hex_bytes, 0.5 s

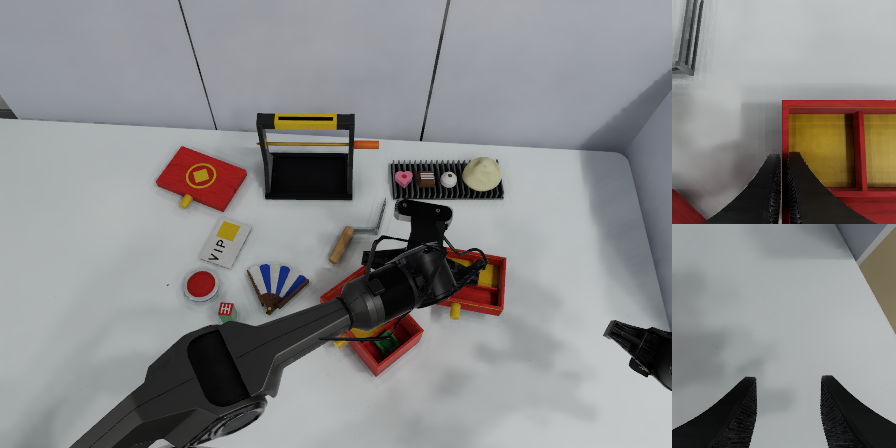R 397 673 188, 17 94 30, 85 2 -53, 35. L 127 765 367, 11 87 48, 98 -1 -21, 3. Camera 827, 0 87 50, 100 0 0

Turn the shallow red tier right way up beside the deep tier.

805801803800800800A6D7977F58B57F67FE7FFFFF
